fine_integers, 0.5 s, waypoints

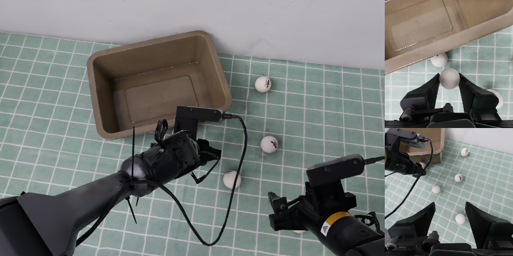R 270 -170 155, 49 26 -83, 39 -92 -5, 65. L 366 36 45, 36 -1 -93, 2 -100 1, 39. Camera 131 -9 753, 37 6 -93, 13 -99 -1
26959,-16954,15545,-28052,-5487,-8291,6473,36551,3573,4493,30785,381,5710,3864

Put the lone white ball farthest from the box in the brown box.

28605,-13519,13380,-28585,-6393,-6463,6458,37277,4764,11755,30013,1895,5767,3396
